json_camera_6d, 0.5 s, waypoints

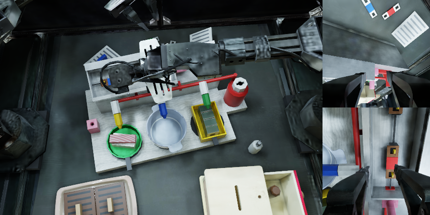R -29 -81 735, -22 8 97, -25 -97 2, 34. L -30 -237 751, 47 56 68, 73 -68 7, 32. Camera 805, -2 -42 -91
{"right": {"position": [-0.029, -0.081, 0.735], "rotation": [-0.944, 0.235, -0.232, -0.246, -0.969, 0.020], "gripper": 0.034}, "left": {"position": [-0.030, -0.237, 0.751], "rotation": [-0.501, -0.464, 0.731, 0.727, -0.683, 0.065], "gripper": 0.032}}

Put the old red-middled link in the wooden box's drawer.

{"right": {"position": [-0.026, -0.120, 0.733], "rotation": [-0.951, 0.190, -0.242, -0.189, -0.982, -0.025], "gripper": 0.034}, "left": {"position": [-0.031, -0.237, 0.751], "rotation": [-0.504, -0.460, 0.731, 0.729, -0.680, 0.074], "gripper": 0.033}}
